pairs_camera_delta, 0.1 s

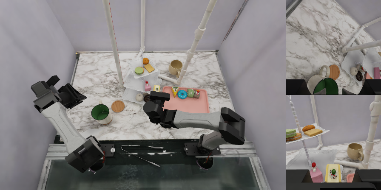R 75 -7 887, 9 -80 59, 99 13 3, 22. L -308 24 809, 22 -26 94, 77 -55 -33, 32. Camera 961, 0 -49 -87

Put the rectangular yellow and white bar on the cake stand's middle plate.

R: position x=-39 y=-12 z=-15 rotation rx=+2.6 ry=+2.0 rz=-3.5 grip=-6 | L: position x=+0 y=+0 z=+0 rotation rx=+0.1 ry=+0.0 rz=+0.1 grip=+1
